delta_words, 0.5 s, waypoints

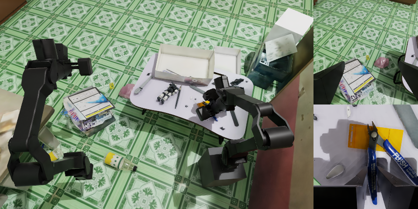R 261 856 441, -10 97 23, 91 0 41, 12. L -336 584 512, -3 64 77, 100 -1 4, 86. Camera 873, -1 87 49, 100 1 0

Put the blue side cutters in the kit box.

R left 3 up 52 near 10 tipaway 0 close 9
